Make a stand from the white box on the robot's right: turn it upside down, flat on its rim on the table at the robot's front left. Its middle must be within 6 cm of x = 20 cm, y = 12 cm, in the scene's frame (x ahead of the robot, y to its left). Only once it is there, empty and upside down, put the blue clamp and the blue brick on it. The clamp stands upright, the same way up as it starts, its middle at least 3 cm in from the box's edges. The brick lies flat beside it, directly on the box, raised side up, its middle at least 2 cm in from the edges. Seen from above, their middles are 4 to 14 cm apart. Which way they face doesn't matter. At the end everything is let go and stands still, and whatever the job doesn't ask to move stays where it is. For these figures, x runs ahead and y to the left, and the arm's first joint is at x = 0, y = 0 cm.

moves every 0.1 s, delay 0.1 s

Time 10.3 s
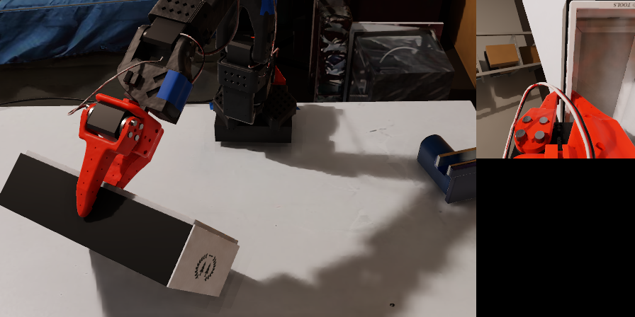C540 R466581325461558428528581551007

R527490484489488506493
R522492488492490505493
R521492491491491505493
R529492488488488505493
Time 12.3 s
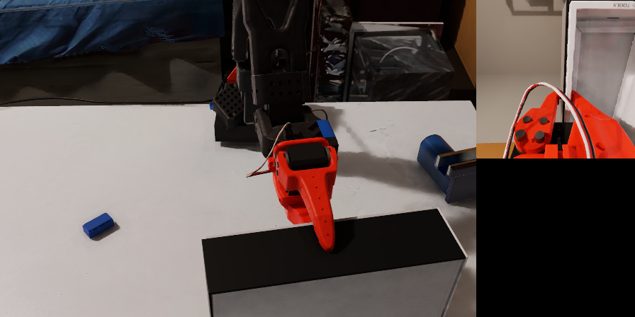C540 R517578315518502402500600502007

R522497506491492498493
R526497507489490498493
R526497506491491498493
R517499505492494498493
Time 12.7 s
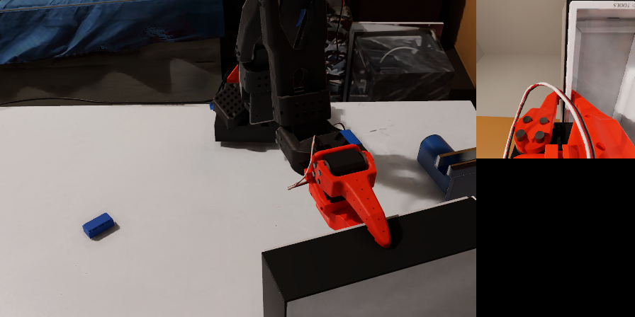C540 R528581318532493406502600494007

R513502504492495498493
R511503504494496499493
R509500503494497499493
R506499501495498499493
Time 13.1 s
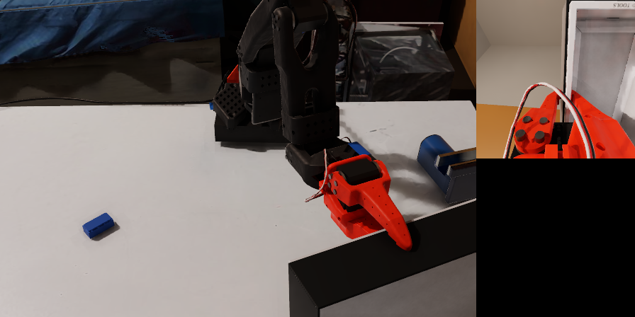C540 R532583320537487408505599488007

R503501500496499499493
R502502500497499499493
R502504501
R501506501
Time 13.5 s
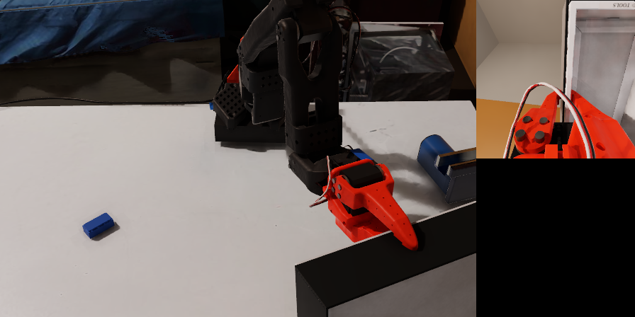C540 R533583320537483409507598484007

R502505501
R502504501
R501504501
R501504501
